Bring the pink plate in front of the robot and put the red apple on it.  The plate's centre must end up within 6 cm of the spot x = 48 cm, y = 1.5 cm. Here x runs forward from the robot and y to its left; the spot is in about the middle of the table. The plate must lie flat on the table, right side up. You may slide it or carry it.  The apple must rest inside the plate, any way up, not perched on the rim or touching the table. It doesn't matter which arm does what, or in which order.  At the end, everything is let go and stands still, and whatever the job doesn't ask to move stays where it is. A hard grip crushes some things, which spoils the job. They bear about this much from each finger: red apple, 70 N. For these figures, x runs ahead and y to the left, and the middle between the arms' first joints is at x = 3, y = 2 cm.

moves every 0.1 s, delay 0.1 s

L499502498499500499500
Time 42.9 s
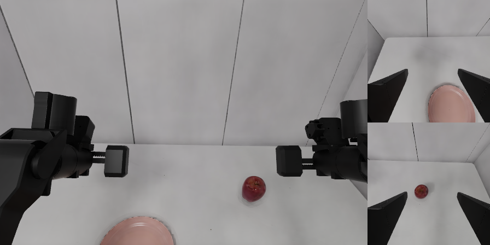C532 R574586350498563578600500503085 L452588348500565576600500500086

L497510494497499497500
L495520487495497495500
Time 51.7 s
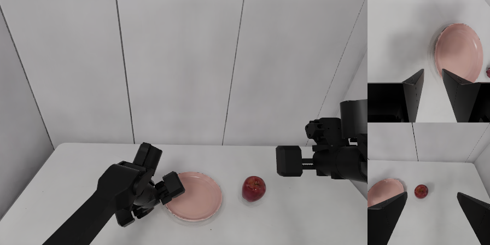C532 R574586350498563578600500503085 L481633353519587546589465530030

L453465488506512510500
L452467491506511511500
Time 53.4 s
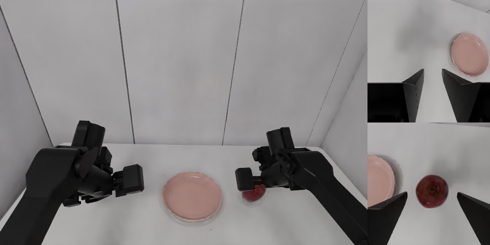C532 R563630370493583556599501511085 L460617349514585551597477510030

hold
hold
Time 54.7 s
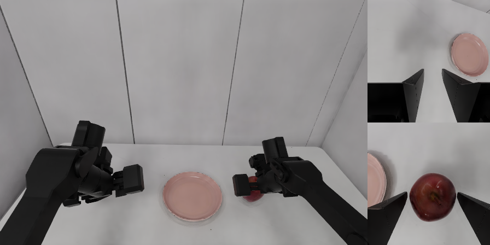C532 R563640374493583556599502510085 L460617349514585551597477510030

R500509503
R500505502
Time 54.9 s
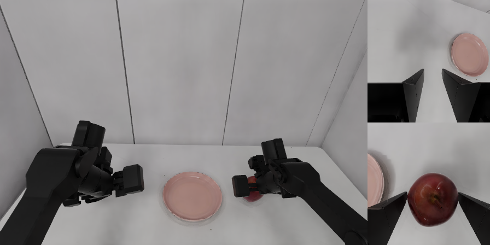C532 R563642375493583556599502510085 L460617349514585551597477510030

R500504500500501500460
R500502500500501500460
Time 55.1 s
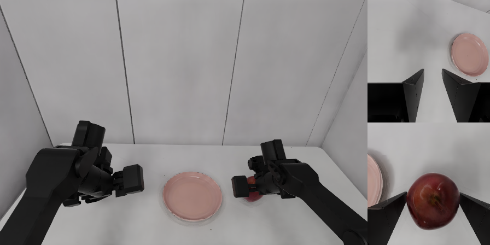C532 R563642375492582556599502511072 L460617349514585551597477510030

R501501500500500499460
R500501500500500500460
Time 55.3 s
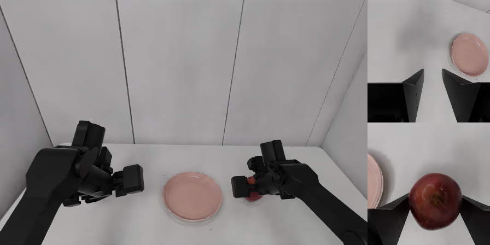C532 R563642375492582556599502510065 L460617349514585551597477510030

R498491500500500500460
R497481500499499500460
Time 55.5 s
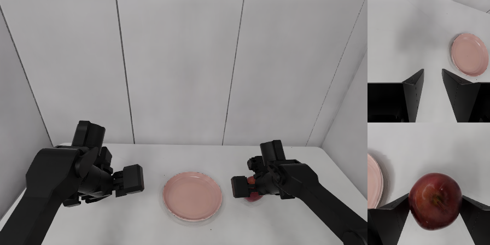C532 R563642375493583556599502510065 L460617349514585551597477510030

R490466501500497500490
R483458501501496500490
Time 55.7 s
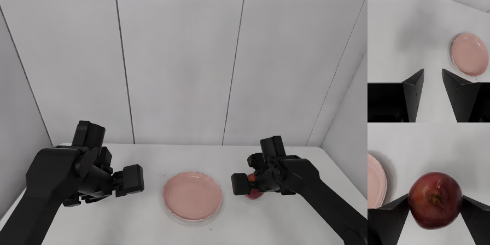C532 R562635375492583556599502511057 L460617349514585551597477510030

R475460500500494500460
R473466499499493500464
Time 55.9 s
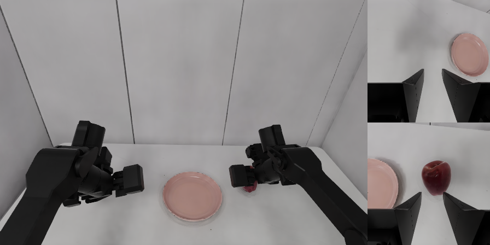C532 R557627375490582556599502515014 L460617349514585551597477510030

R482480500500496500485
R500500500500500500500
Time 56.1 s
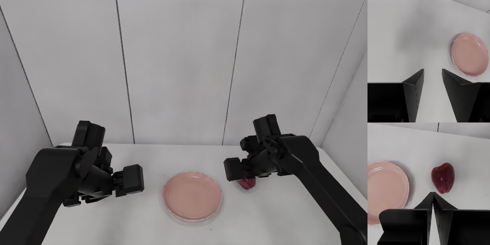C532 R552622375488583555598502519000 L460617349514585551597477510030

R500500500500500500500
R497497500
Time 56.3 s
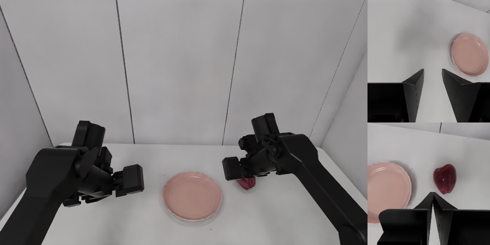C532 R554624375489583554598502518000 L460617349514585551597477510030

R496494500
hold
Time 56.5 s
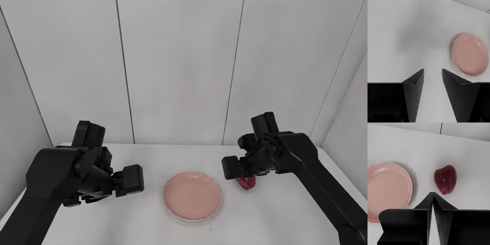C532 R552622375488583555598502519000 L460617349514585551597477510030

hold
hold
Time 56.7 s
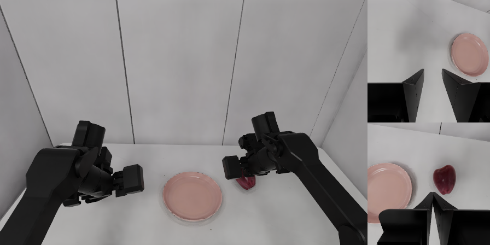C532 R553622375488583555598502519000 L460617349514585551597477510030

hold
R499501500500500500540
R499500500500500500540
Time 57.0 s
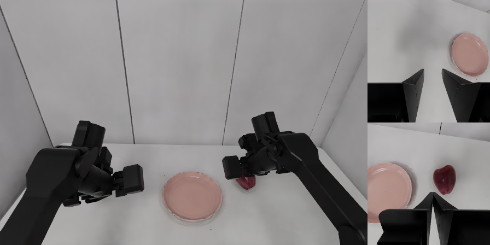C532 R552622375488583555598502519008 L460617349514585551597477510030

R500501500500500500540
R501499500500500500540
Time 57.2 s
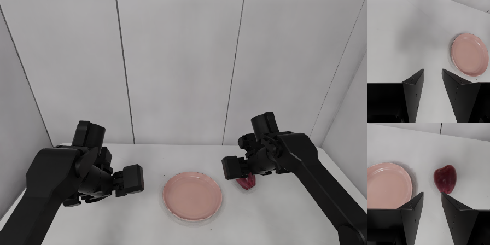C532 R552622375488583555598502519047 L460617349514585551597477510030

R500500500500500500539
R500499500500500500528
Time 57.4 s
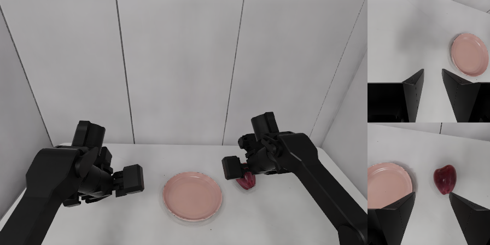C532 R552622375488583555598502519079 L460617349514585551597477510030

R500500500500500500506
hold
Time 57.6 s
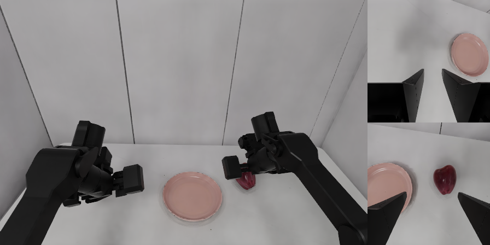C532 R552622375488583555598502519086 L460617349514585551597477510030

hold
hold
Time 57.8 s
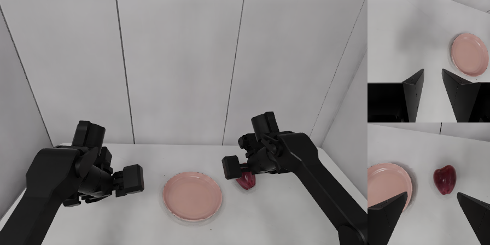C532 R552622375488583555598502519085 L460617349514585551597477510030

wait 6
R508507515500502500500
R524521541500507500500
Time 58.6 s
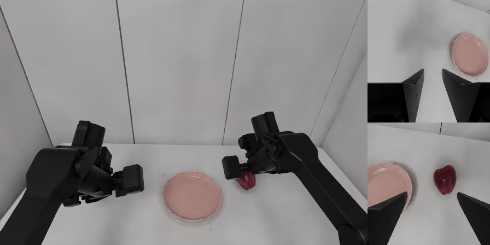C532 R553622377488583555598502519085 L460617349514585551597477510030

R531527548500509500500
R519516527500505500500
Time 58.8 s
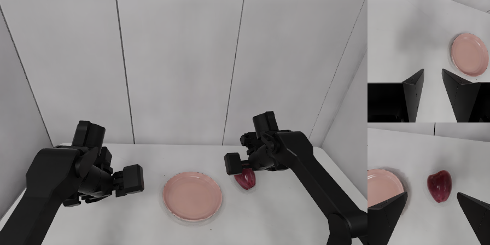C532 R560629387492583555599502512085 L460617349514585551597477510030

R504503507
R498499500
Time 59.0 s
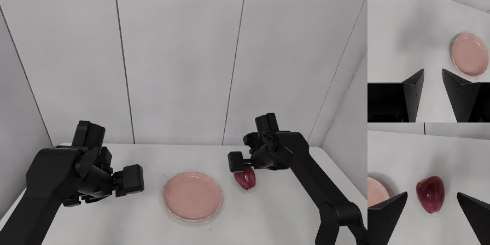C532 R561630389492583555599502511085 L460617349514585551597477510030

hold
hold
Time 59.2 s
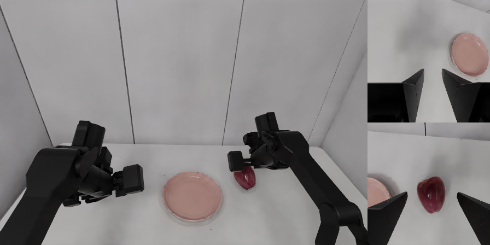C532 R561630389492583555599502511085 L460617349514585551597477510030

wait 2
R500505502
R500511504
R499514506
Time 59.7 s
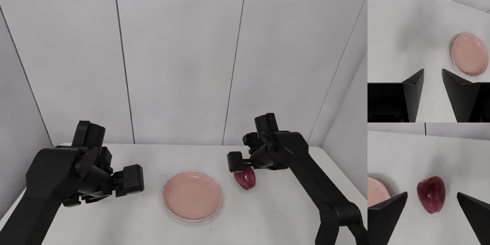C532 R561632390492583556599502511085 L460617349514585551597477510030

R499514506
R499514506
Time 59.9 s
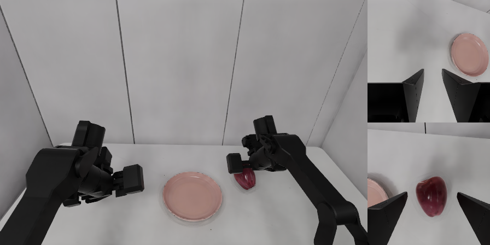C532 R560635391492583556599502511085 L460617349514585551597477510030

R500514506
R500514505
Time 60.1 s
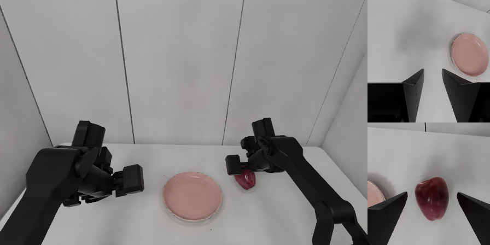C532 R560637392492583556599502511085 L460617349514585551597477510030

R500515505
R499514506
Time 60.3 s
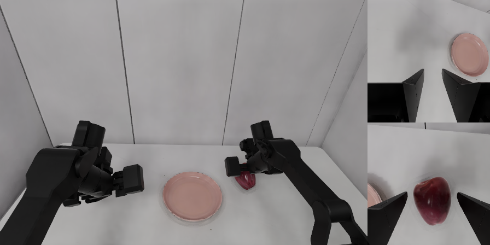C532 R560640393492583556599502511085 L460617349514585551597477510030

R499513506
R499513506
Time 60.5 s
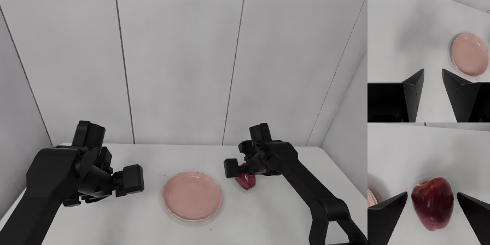C532 R560643394492583555599502511085 L460617349514585551597477510030

R499513506
R499510504
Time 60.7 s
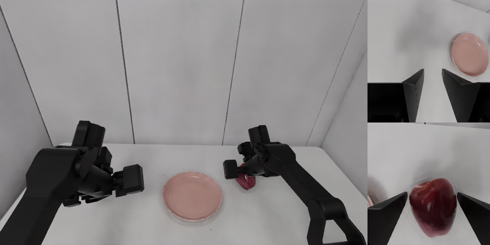C532 R560646395492583556599502511085 L460617349514585551597477510030

R500506502
R500502501500500500460
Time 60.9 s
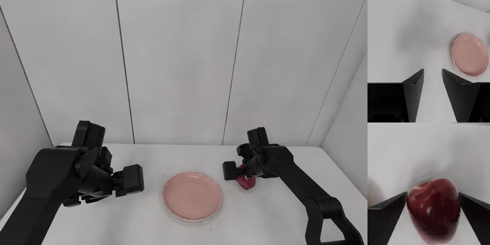C532 R560647395492583555599502511085 L460617349514585551597477510030

R500501501500500500460
R500500501500500500460
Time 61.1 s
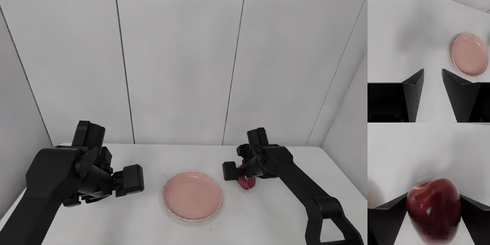C532 R559647395492583555599502511063 L460617349514585551597477510030

R500501500500500500460
R498491500500500500460
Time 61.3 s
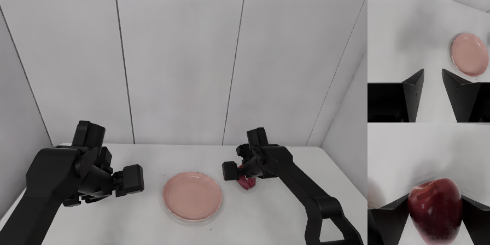C532 R559647396492583555599502511063 L460617349514585551597477510030

R497480499500500500460
R491466496501498500490
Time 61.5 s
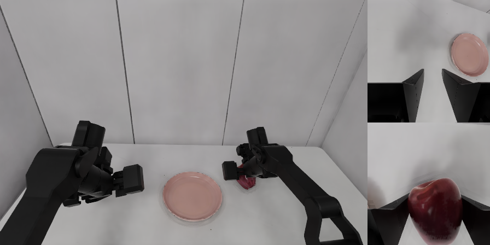C532 R559644395492583555599502512063 L460617349514585551597477510030

R484458493501496500490
R477458491501495500490
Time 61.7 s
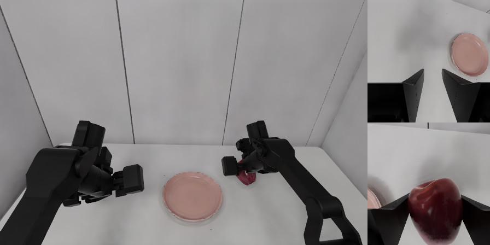C532 R556636394491583555599502514063 L460617349514585551597477510030

R473462489500494500490
R483479493500496500490
